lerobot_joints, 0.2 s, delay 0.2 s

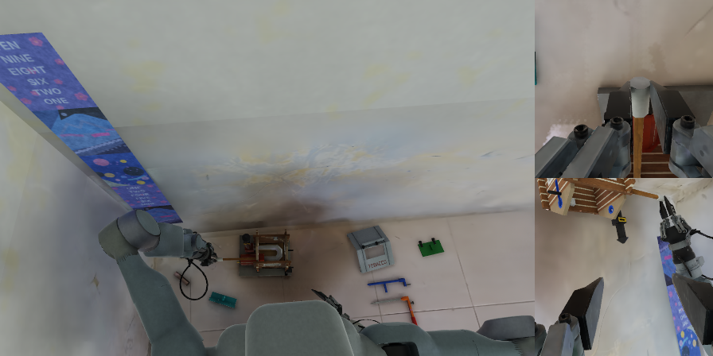R joints -68 10 -57 126 -159 -33 -35, 171 -107 315, 67 64 -37, -64 75 14, 55. L joints -32 -62 139 -89 119 5 -10, 369 238 119, -2 -24 -97, 100 -6 0, 14. Camera 64 36 1572, 41 -3 -91, -8 -100 -1
{"right_j1.pos": -68.4, "right_j2.pos": 10.0, "right_j3.pos": -57.4, "right_j4.pos": 126.4, "right_j5.pos": -159.4, "right_j6.pos": -32.5, "right_j7.pos": -35.3, "right_grip.pos": 55, "left_j1.pos": -31.6, "left_j2.pos": -61.7, "left_j3.pos": 138.6, "left_j4.pos": -88.8, "left_j5.pos": 119.4, "left_j6.pos": 4.6, "left_j7.pos": -10.0, "left_grip.pos": 14}

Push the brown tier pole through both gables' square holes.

{"right_j1.pos": -68.4, "right_j2.pos": 10.0, "right_j3.pos": -57.4, "right_j4.pos": 126.4, "right_j5.pos": -159.4, "right_j6.pos": -32.5, "right_j7.pos": -35.3, "right_grip.pos": 55, "left_j1.pos": -31.3, "left_j2.pos": -62.7, "left_j3.pos": 137.7, "left_j4.pos": -89.4, "left_j5.pos": 118.6, "left_j6.pos": 3.4, "left_j7.pos": -9.5, "left_grip.pos": 0}
